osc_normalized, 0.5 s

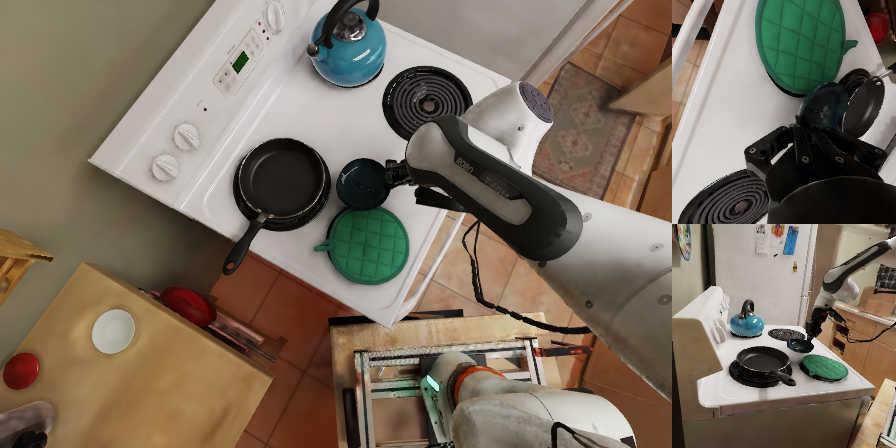R 469 152 69, 2 42 -91, 8 90 42, 7. Camera 225 300 749, 22 -2 -97, -6 -100 1

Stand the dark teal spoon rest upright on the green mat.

[-0.370, -0.007, -0.001, 0.002, 0.005, 0.224, 1.00]
